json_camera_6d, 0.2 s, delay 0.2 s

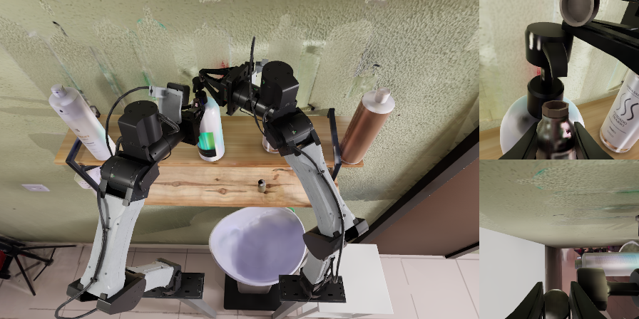R -75 -188 615, -85 -47 25, -5 55 83, 19. L -104 -121 653, 43 -61 66, 90 27 -34, 23. Camera 990, -2 -55 -83
{"right": {"position": [-0.075, -0.188, 0.615], "rotation": [0.530, -0.692, 0.490, -0.054, 0.550, 0.834], "gripper": 0.019}, "left": {"position": [-0.104, -0.121, 0.653], "rotation": [-0.026, -0.744, -0.668, 0.900, 0.272, -0.339], "gripper": 0.023}}

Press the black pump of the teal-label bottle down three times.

{"right": {"position": [-0.087, -0.172, 0.666], "rotation": [0.532, -0.668, 0.520, 0.068, 0.646, 0.760], "gripper": 0.012}, "left": {"position": [-0.104, -0.121, 0.653], "rotation": [-0.026, -0.742, -0.669, 0.900, 0.273, -0.339], "gripper": 0.017}}
